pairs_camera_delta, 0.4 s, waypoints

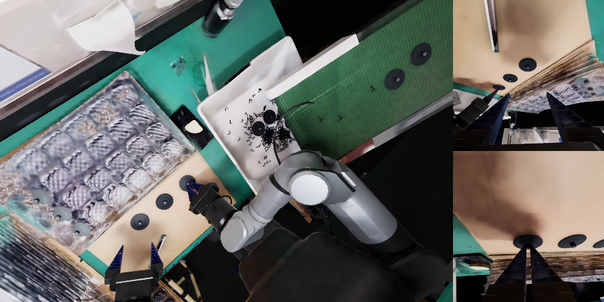R -140 129 754, -61 -35 71, -65 74 -19, 10. L -274 298 614, -27 -55 79, -93 -7 -37, 81. Camera 753, 36 13 -93

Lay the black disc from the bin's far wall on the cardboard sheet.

R: position x=+1 y=+0 z=+2 rotation rx=+0.1 ry=+0.1 rz=-0.2 grip=+19 | L: position x=-1 y=+0 z=+0 rotation rx=-0.1 ry=+0.2 rz=-0.1 grip=+1
